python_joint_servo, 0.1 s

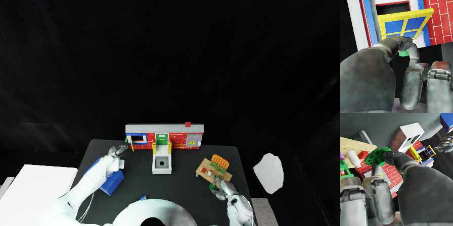R joints -34 -29 123 131 -111 26 -7, 326 -309 168, 32 49 -81, -85 53 -1, 11, tips -47 -82 195, -46 -101 195, -26 -72 102, -8 -80 92, 10 -88 83. L joints 46 -52 37 89 -35 -34 -30, 585 245 155, 64 -69 -34, 36 65 -67, 0, tips -37 93 184, -39 99 185, -23 77 100, -6 82 91, 13 89 80. Camera -47 -36 1183, 68 -1 -73, 2 -100 3
right.servo_j([-0.590, -0.511, 2.148, 2.278, -1.945, 0.451, -0.121])
right.gripper.move(0.011)
right.move_thumb(-0.047, -0.082, 0.195)
right.move_index(-0.046, -0.101, 0.195)
right.move_middle(-0.026, -0.072, 0.102)
right.move_ring(-0.008, -0.080, 0.092)
right.move_little(0.010, -0.088, 0.083)
left.servo_j([0.805, -0.910, 0.645, 1.550, -0.609, -0.600, -0.520])
left.gripper.move(0.000)
left.move_thumb(-0.037, 0.093, 0.184)
left.move_index(-0.039, 0.099, 0.185)
left.move_middle(-0.023, 0.077, 0.100)
left.move_ring(-0.006, 0.082, 0.091)
left.move_little(0.013, 0.089, 0.080)

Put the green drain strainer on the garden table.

right.servo_j([-0.604, -0.458, 2.166, 2.207, -2.021, 0.353, -0.128])
right.gripper.move(0.000)
